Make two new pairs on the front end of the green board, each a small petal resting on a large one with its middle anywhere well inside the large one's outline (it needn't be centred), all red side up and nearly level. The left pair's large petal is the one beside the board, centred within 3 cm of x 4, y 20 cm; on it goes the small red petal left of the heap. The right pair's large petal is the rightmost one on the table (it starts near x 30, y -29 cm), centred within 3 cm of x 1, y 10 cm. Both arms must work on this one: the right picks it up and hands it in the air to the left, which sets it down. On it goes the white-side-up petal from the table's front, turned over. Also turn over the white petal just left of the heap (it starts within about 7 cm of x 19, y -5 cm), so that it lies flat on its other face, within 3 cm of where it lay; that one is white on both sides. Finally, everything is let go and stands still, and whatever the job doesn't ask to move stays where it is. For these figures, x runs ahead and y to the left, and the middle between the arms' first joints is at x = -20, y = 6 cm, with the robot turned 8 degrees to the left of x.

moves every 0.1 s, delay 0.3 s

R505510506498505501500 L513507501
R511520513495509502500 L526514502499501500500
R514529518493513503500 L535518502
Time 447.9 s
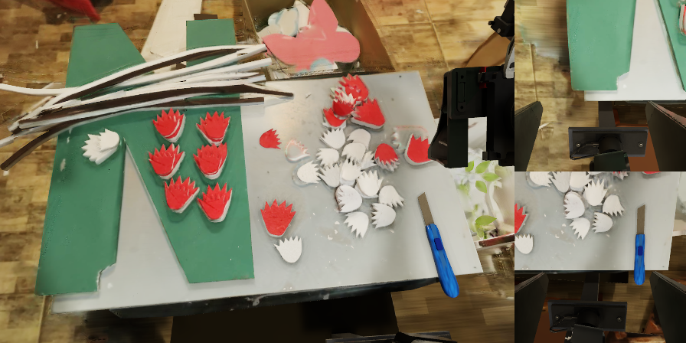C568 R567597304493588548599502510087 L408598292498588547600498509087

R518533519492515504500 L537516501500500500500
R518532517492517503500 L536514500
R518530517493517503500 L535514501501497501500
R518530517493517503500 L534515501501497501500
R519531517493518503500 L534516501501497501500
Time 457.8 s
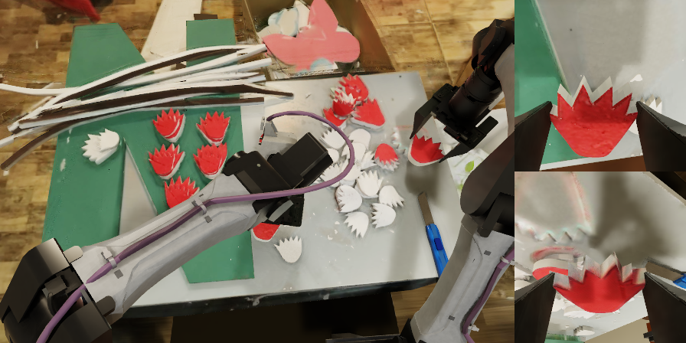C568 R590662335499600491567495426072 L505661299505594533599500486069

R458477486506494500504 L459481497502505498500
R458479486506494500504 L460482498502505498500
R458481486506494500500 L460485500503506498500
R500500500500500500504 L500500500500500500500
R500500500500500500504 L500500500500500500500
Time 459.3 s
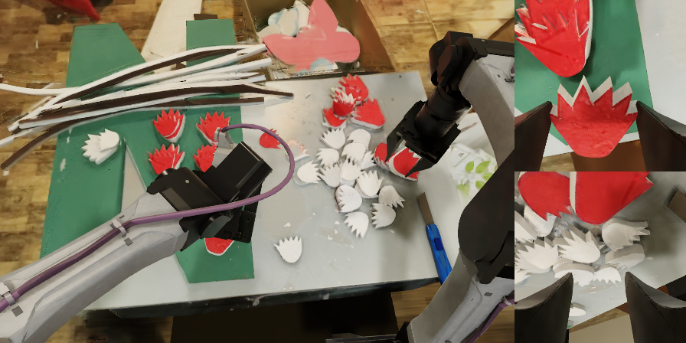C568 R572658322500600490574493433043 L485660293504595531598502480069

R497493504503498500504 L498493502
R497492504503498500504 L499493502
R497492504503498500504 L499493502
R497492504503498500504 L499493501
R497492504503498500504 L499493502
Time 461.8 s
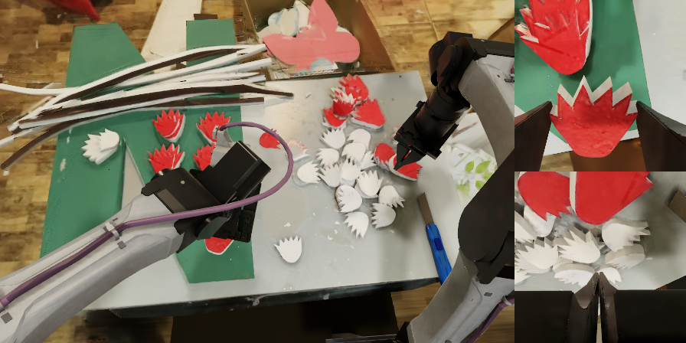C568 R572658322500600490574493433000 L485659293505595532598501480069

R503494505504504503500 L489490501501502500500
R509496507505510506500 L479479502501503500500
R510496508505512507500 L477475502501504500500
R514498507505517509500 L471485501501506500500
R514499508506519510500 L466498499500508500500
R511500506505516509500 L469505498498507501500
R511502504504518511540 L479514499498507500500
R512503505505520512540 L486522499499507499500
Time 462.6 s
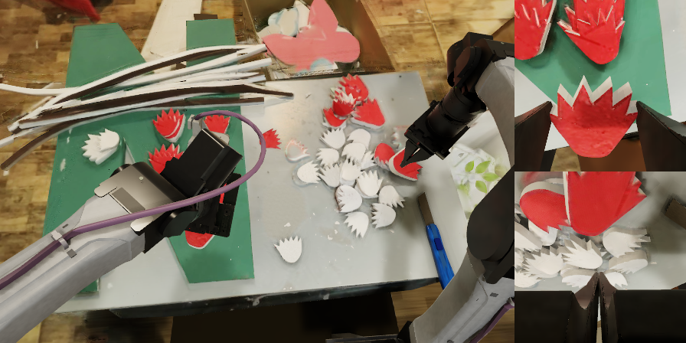C568 R577658325493600496564502423000 L473652294506593535598501480069

R514503506505522513540 L491529496498506500500
R513502505504520513540 L496528495497505501500
R509501505504517512540 L501524497498504500500
R503502504502512509521 L502518497497503500500
R501503503501510508506 L500519496496503501500
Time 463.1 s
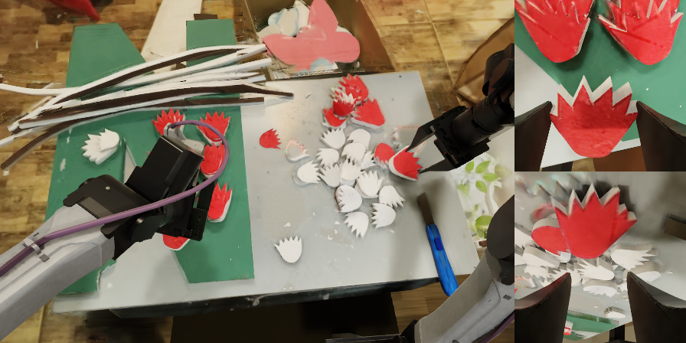C568 R583660326484599504546511412057 L466658295507593536597501477069

R502503503501509508500 L501519497496503501500
R503504502501509508500 L501521496496502502500
R504505501501509507500 L501521495496502502500
R503506502501508507500 L501520496496502502500
R503505501501508507500 L501520495496502502500
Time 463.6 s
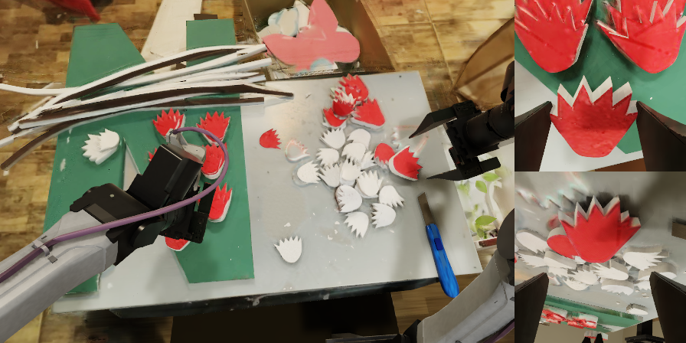C568 R586659328477597510532518407086 L466662295509592537597501475069

R504504502501508507500 L501520495496502501500
R503504501500507506500 L501518495495502501500
R501504501500505505500 L501515495495502502500
R499504500499503504500 L502512496496502502500
R499504500499502504500 L502511496496502501500
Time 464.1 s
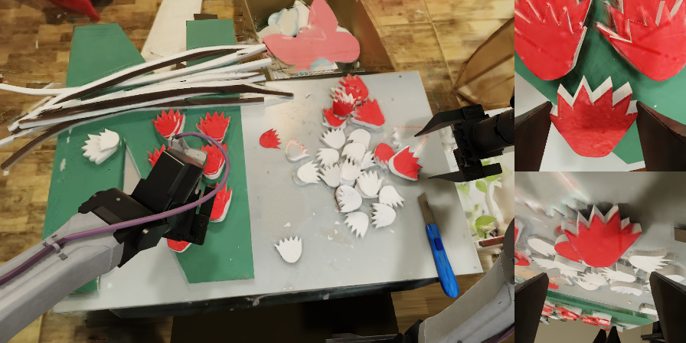C568 R588660328474595514523521405086 L466666295509592537597501475069

R500504500499502504500 L502510496496502501500
R500504500499502504500 L502510496496502501500
R500504500499502503500 L502510497496502501500
R500504500499502503500 L502510496496502501500
R500504499499502503500 L502510497497502501500
R500505499499502503500 L502510497497502501500
R500505499499502503500 L502510496496502501500
R500504499499502503500 L501510496496502501500
R500504500499502503500 L501510496496502501500
R500504500499502503500 L501510496496502502500
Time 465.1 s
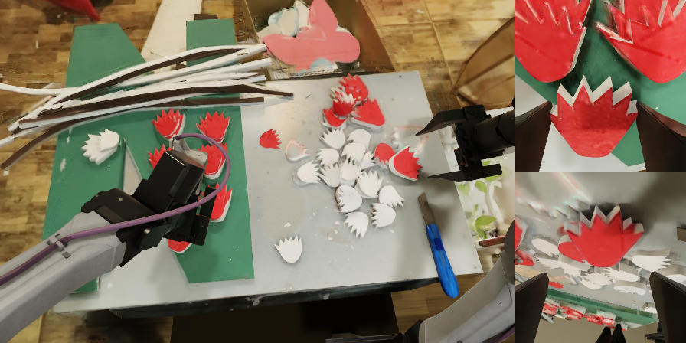C568 R588660329473595515521521405086 L466667295509592537597501475069

R500504500499502503500 L501510496496502502500
R500504500499502503500 L501510496496502501500
R500504500499502503500 L501510496496502501500
R500504500499502503500 L501510496496502501500
R500503500 L501510496496502502500
L501510496496502502500
L501510496496502501500
L501510496496502501500
L501510496496502501500
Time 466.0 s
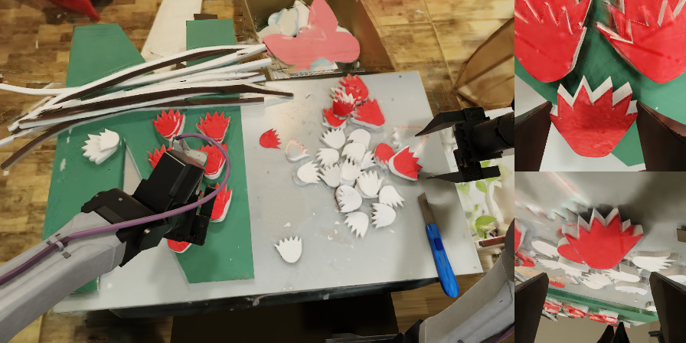C568 R588661329471595515519521404086 L466667295509592537597501475069

L501510496496502501500
L501510496496502502500
L501510496496502502500
L501510496496502501500
R496506502498501501500 L501510496496502501500
R491512504496503502500 L501510496496502501500
R491516504496502502500 L501510496496502502500
R493517504 L501510496496502502500
R493515504 L501510496496502501500
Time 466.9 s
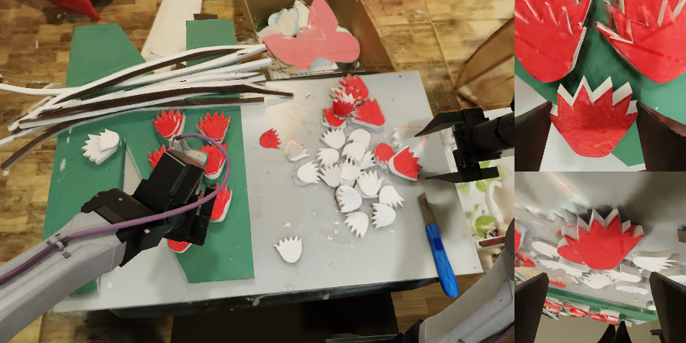C568 R588662329470594514518520404086 L466667295509592537597501475069

R492514501 L501510496496502501500
R491514499 L501510496496502501500
R491511499 L501510496496502502500
R491510499 L501510496496502502500
R491510500 L501510496496502501500
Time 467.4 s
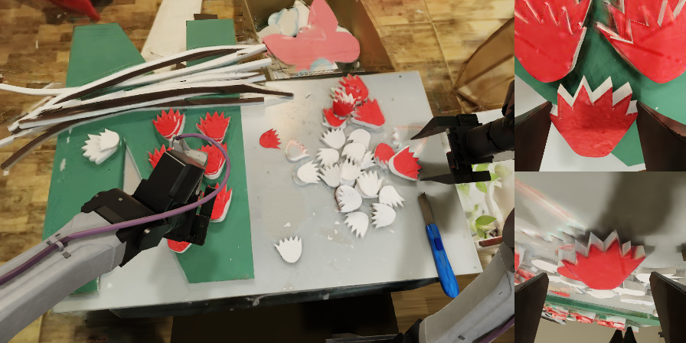C568 R588668330470594513514518403086 L466667295509592537597501475069

R491512500 L501510496496502501500
R491513499 L501510496496502501500
R491509499 L501510496496502502500
R491506499 L501510496496502502500
R491504499 L501510496496502501500
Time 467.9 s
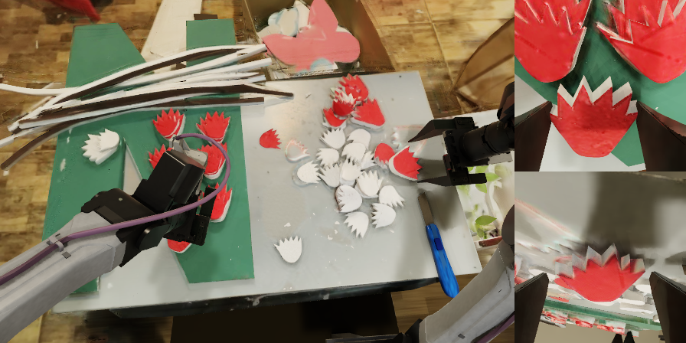C568 R588671330470594513514518403086 L466667295509592537597501475069

R491503500 L501510496496502501500
R491503499 L501510496496502501500
R492503500 L501510496496502501500
R492503500 L501510496496502502500
R492503500 L501510496496502502500
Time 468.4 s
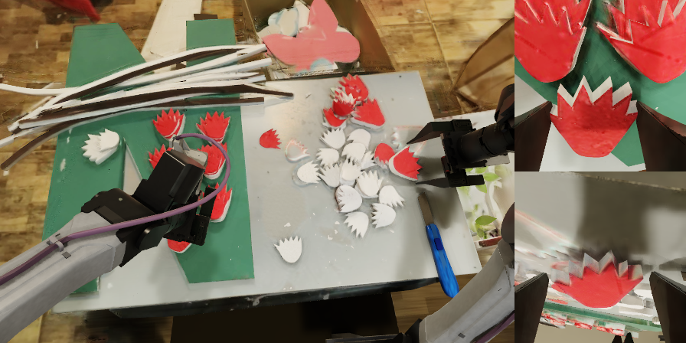C568 R588672329470594513514518403086 L466667295509592537597501475069

R492503500 L501510496496502501500
R492503500 L501510496496502501500
R493502499 L501510496496502501500
R496501499 L501510496496502502500
L501510496496502502500
L501510496496502501500
L501510496496502501500
L501510496496502501500
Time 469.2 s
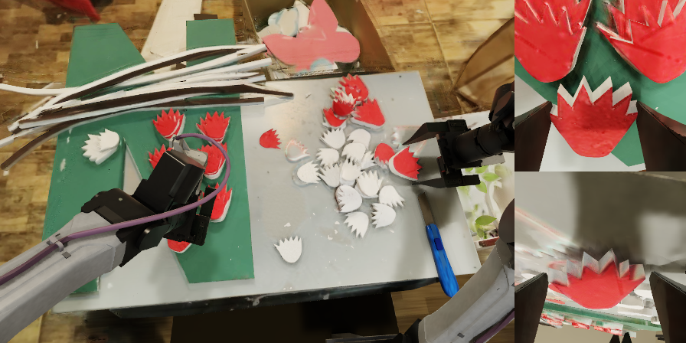C568 R586673329469594511516517403086 L466667295509592537597501475069

L501510496496502502500
L501510496496502502500
L501510496496502501500
L501510496496502501500
L501510496496502501500
L501510496496502502500
L501510496496502502500
L501510496496502501500
L502510496496502501500
R501500501 L502513494496502501500
R501501502 L502516493496502501500
R502501503 L502518492496502502500
R502502504 L502517492496502502500
R502501504 L502515493496502501500
R502501504 L502513494496501501500
R502501504 L502511494496501501500
R502501504 L503511495496501501500
R503501504 L503511495496502501500
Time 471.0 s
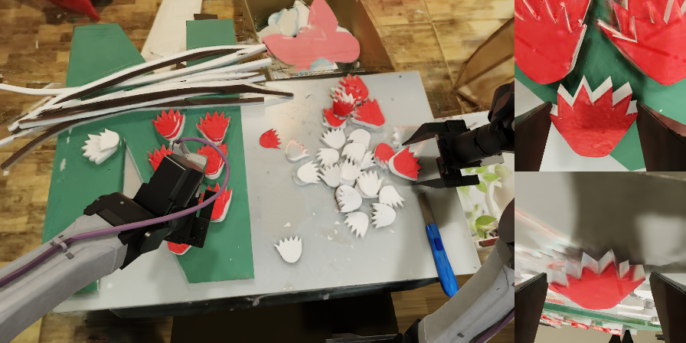C568 R586673329469594511516517403086 L465669294509592537597501475069

R503501504 L502511495496502501500
R502499503 L503511495496502501500
R502499502 L503511495496502501500
R502499502 L503511495496501501500
R502499502 L503511495496501501500
R502499502 L503510495496502501500
R502499502 L503510495496502501500
R502499502 L503510495496502501500
R502499502 L503510495496501501500
R502499502 L503510495496501501500
L503510495496501501500
L503510495496502501500
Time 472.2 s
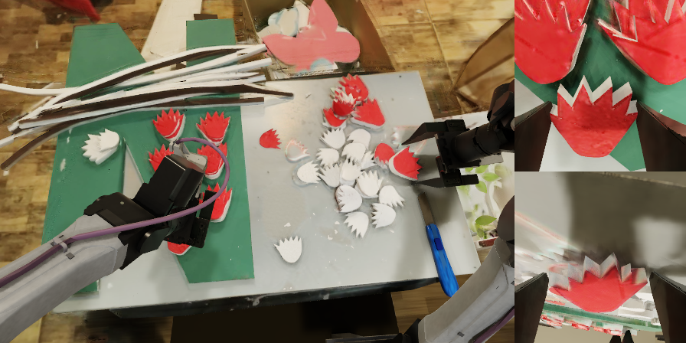C568 R586674330469594511516517403086 L465669294509593537597501475069

L503510495496502501500
L503508496497502501500
L503507496
L503507496
L503507496
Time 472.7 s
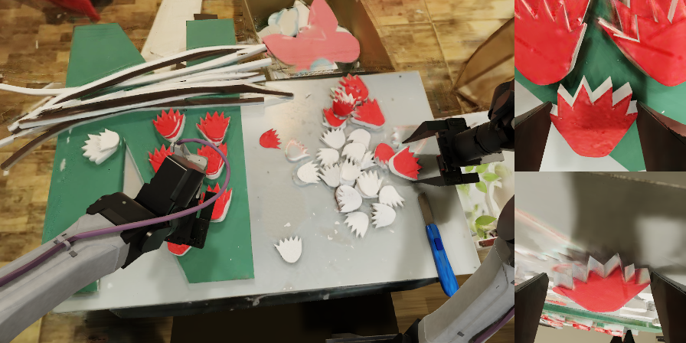C568 R586673331469594512516517403086 L465670294508593536597501475069

L503507496
L503507496497501500500
L503507496
L502505496497501501500
L501503496496502501500
R500500499500501500494 L501503496497502501517
R500500499500501500494 L502503496497502501517
R500500499500501500487 L502501497498502501512
R500500499500501500487 L502499499
R500500498499501500487 L502498499
R500500498499501500487 L502498499
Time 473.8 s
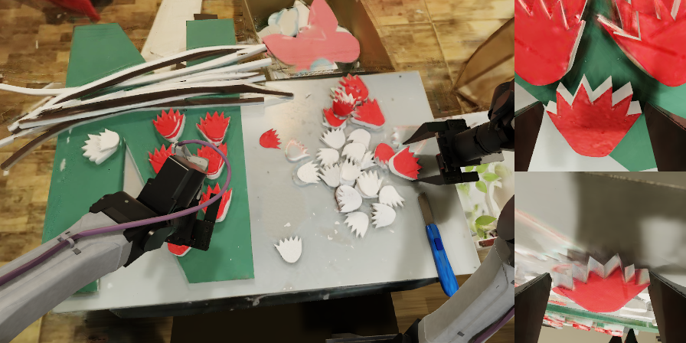C568 R586674331469594512516517403079 L465671293508594534597501475085

R500500499500501500494 L502498499
R500500499500501500494 L502498499
R500486501500498499494 L504483500
R500471504500495498504 L506467502
R497462504501491496500 L516458506505502497500
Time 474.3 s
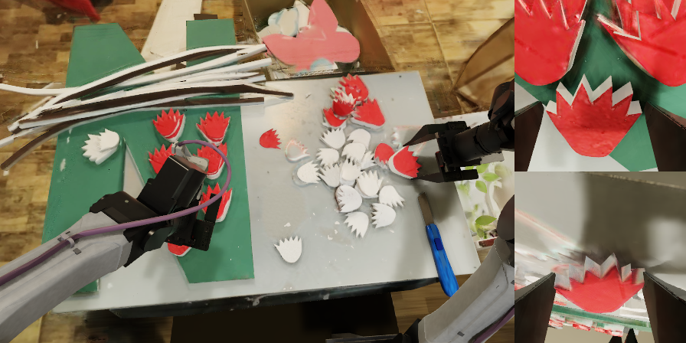C568 R586674331469594512516517403072 L465671293508594534597501475086

R491461502502488494500 L523454506511502493500
R479466493502486493500 L527462496515503491500
R472466488504485492500 L528470491518502491500
R473467485505486493500 L523480490517500492500
R469473478503486494500 L517489485516499494500
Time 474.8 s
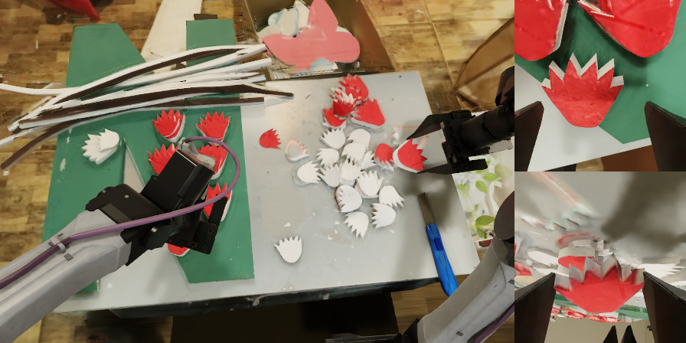C568 R583664331470595506525514404072 L470661290510594534595501469086

R467480475501486494500 L517491485517498494500
R466484474500487494500 L517490485517498494500
R464486474501487494500 L517489486517498493500
R463489474501487494500 L516489487518497493500
R464491475501487494500 L515489488518497493500
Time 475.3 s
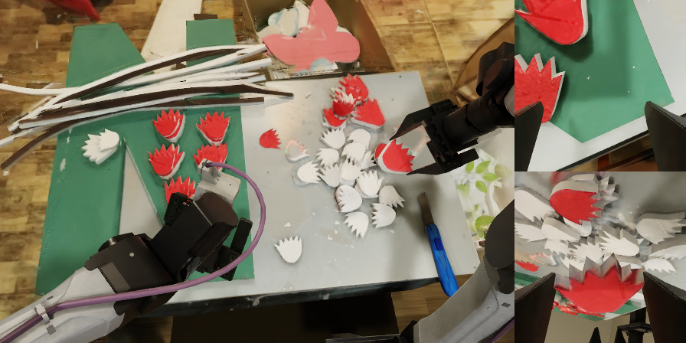C568 R572655326475597506541516410072 L482658284522584550592499461086

R464494476501487494500 L515489488518497493500
R465495477502488493500 L515489489518497492500
R466495477502488493500 L515488489518497492500
R466495477502489493500 L512489493517496493500
R466496477502489494500 L511491497516496494500
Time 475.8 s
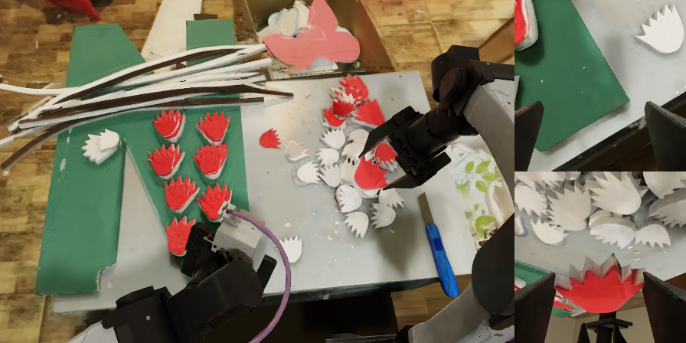C568 R556653316479598501558513420072 L493656276532570564589500455086

R467497478502490494500 L510495500514496495500
R466498478502490494500 L506502508510495498500
R466500478502490494500 L504506516507495501500
R467500478502491494500 L503506520506496501500
R468502478502491494500 L501502516504497501500
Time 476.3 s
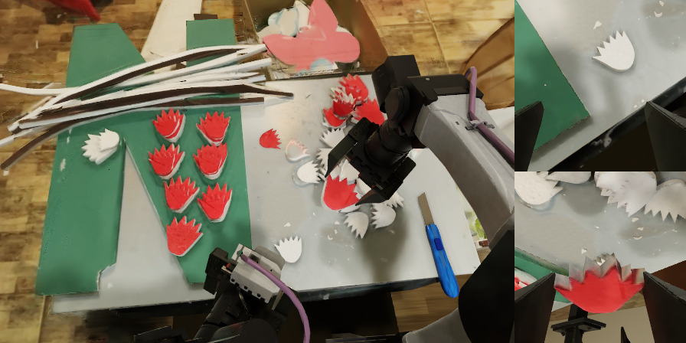C568 R541652308486599498573509433072 L503653271541552575588499452086

R469503478503491494500 L497497513503497501500
R471503479503492494500 L497495509503497500500
R482501485503495495500 L498495508503497499500
R486501488503497496500 L498495508502497499500
R488502489503497496500 L498495508502497499500
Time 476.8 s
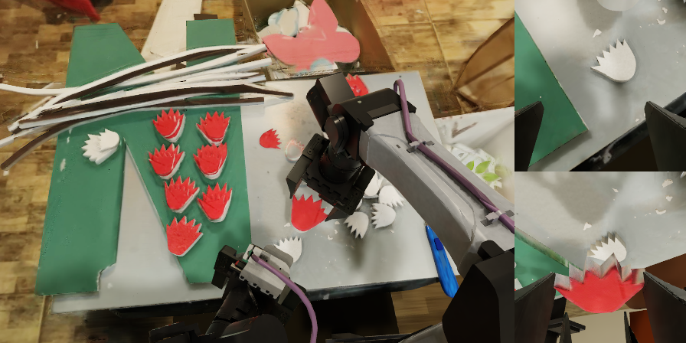C568 R525654300493600497584504447072 L505656274540550577588502453086

R487502488502496497500 L498495508502497499500
R490503489501497497500 L498495508502497499500
R493503491501498497500 L498495508502497499500
R494503493501498497500 L498495508502497499500
R494504493501498497500 L499495507502497499500
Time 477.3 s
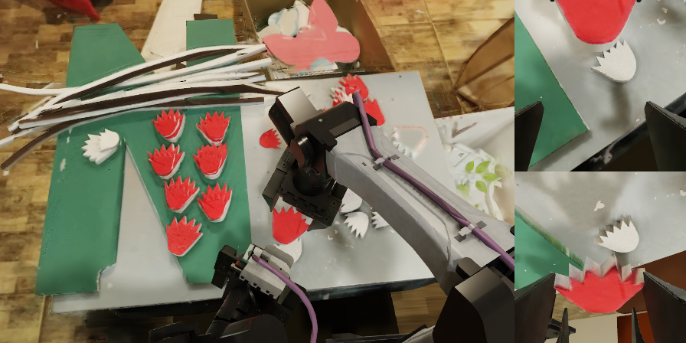C568 R517654295496600498589502454072 L505656274540550577588502453086

R495504494501498497500 L500495505502498499500
R494504494501498497500 L501496503
R495504496 L501496503
R497503497 L501496502
R500502499 L501497502
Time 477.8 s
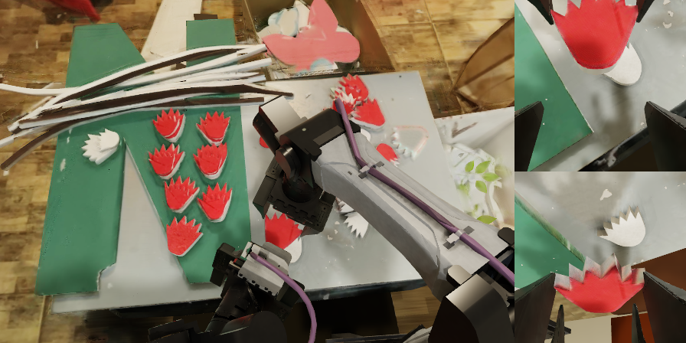C568 R514655293498600498591501458072 L504656275539550578589503454086

L501497502
L501497502
L501497502
L501497502
L501497502
L501498501
R501501498 L501498501
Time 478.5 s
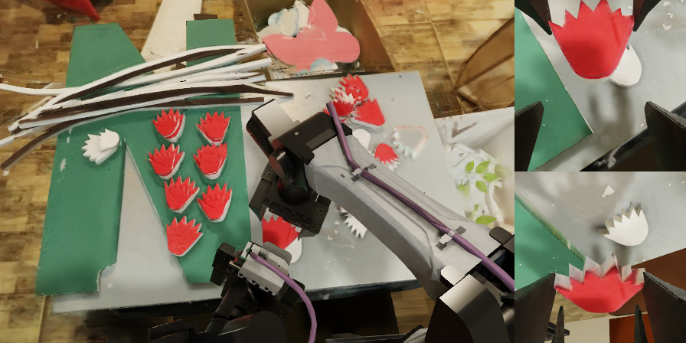C568 R513655292499600499591500458072 L505655275538549578589503454086

R501501498 L501498501
R501500498 L501498500
R501500498 L501498500
R501500498 L501498500
R501500498 L501498500
R501500498 L501498500
R501500498 L501498500
L501498500
L501498500
L501498500
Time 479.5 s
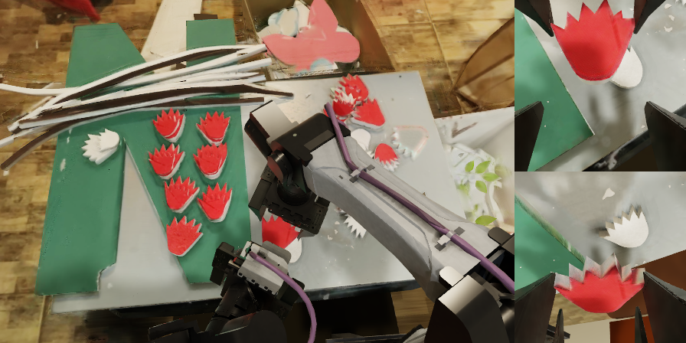C568 R513656292500600499591500458072 L504655276538549579589503455086

L501498500
L501498500
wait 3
L505502507
L508503512
L510506515
L509509511
L508509507498503501500
R500500500 L508508505498503501500
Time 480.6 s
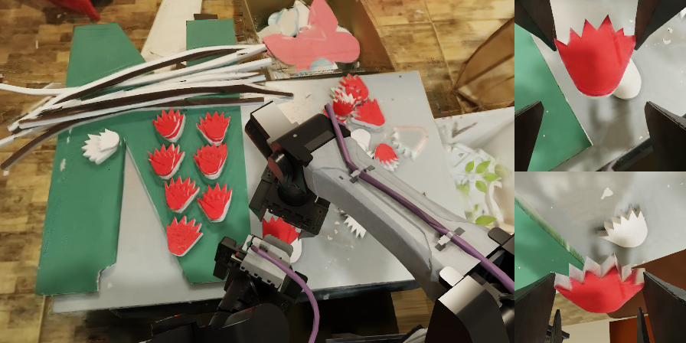C568 R513656292500600499591499458072 L506654279538547580590502457086

L508508505498503501500
L508508505499503501500
L508508505499503501500
L507509503498503501500
L505508501498502501500
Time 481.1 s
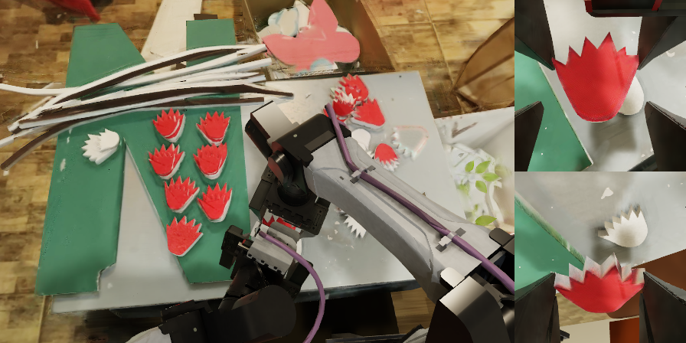C568 R513656292500600499591500458072 L508655283537547580590502457086

L504507499498502501500
L503506498
L503506498
L502507498498502501500
L502507498498502501500
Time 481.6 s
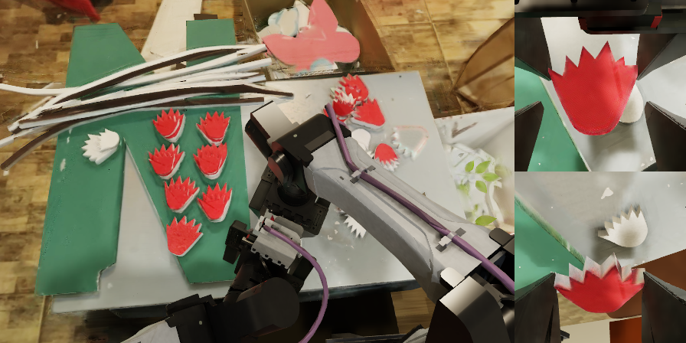C568 R513656292500600499591500458072 L509655285537547580590502457086

L502508498498502501500
L502507498498502501500
L502507498498502501500
L502507498498502501500
L502507498498502501500
L502507498498502501500
L501506498
L501504498
L500503499
L500502499
L500502499
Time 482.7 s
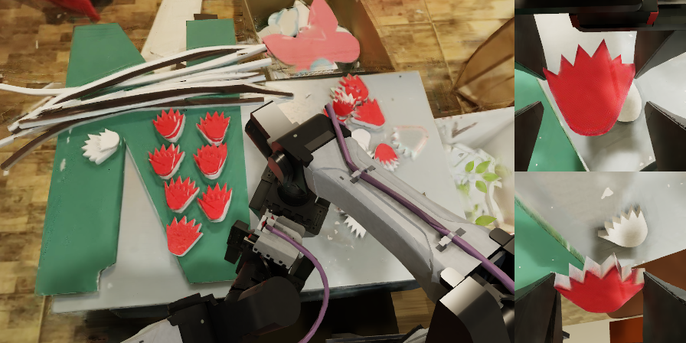C568 R513656292500600499591500458072 L510657285538548579590502456086

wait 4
R500500501 L500500501
R500499500 L499498501
L499498501
L499498501
L499498501
L499498501
L499498501
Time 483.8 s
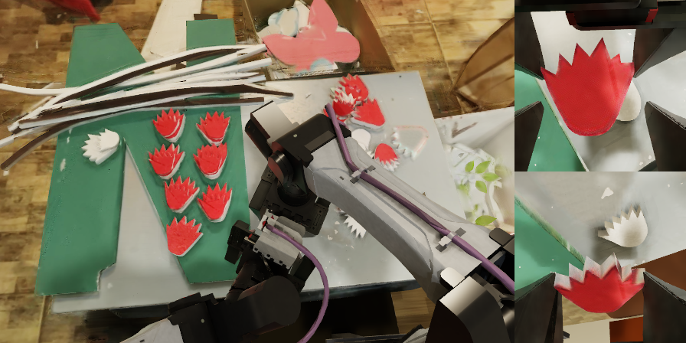C568 R513656292500600499591500458072 L510657285538549579589502455086

L499498501
L500498501
L500498501
L500498500
L500498500
L500498500
L500498500
L500498500
L500498500
L500498500
L500498500
L500497500
L500497500
L501497500
L501497500
L501497500
L500498500
L500498500
hold
L500498500
L500495501
L500492502
L500489503
L501489502
L501492501
